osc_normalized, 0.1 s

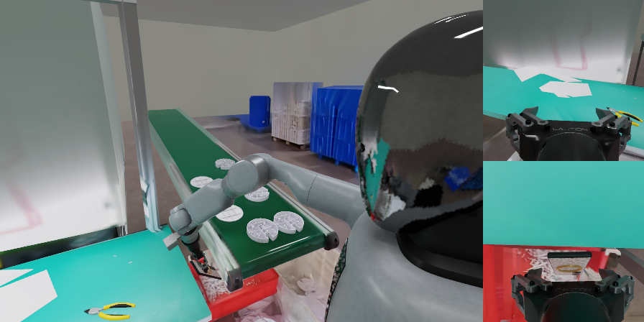R 633 -349 125, 4 -34 -94, 86 -47 21, 99. L 536 315 379, 93 -27 -26, -27 -96 1, 101. Camera 107 344 860, 41 -86 -31, -90 -43 0

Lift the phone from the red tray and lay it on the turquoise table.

[0.003, -0.018, -0.047, 0.000, 0.000, 0.000, -0.98, 0.000, 0.000, 0.000, 0.000, 0.000, 0.000, -1.00]
